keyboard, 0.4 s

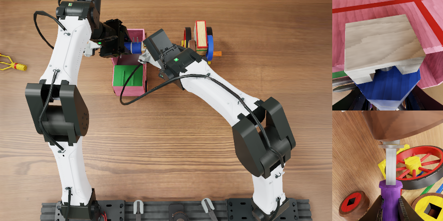R 29 776 424, 9 81 59, 38 -57 73, 15. L -121 762 463, 50 85 16, 1 -20 98, 34. Camera 905, -1 95 32, 100 1 0

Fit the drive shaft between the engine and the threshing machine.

R> a10 w5 q1 x15 L> x34
